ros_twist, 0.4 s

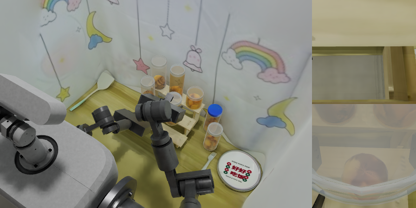R 518 -64 244, 70 0 -72, 1 -100 1, 67. L 498 69 58, 73 -3 -68, 4 100 0, 79. Camera -69 -349 1176, 49 31 -82, 52 -85 -1

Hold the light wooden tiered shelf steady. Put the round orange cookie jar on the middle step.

right_twist: {linear: {x: 0.080, y: 0.137, z: -0.029}, angular: {x: 0.01, y: 0.00, z: 0.09}}
right_gripper: {position: 0.056}
left_twist: {linear: {x: 0.000, y: 0.000, z: 0.002}, angular: {x: 0.00, y: 0.00, z: 0.00}}
left_gripper: {position: 0.079}
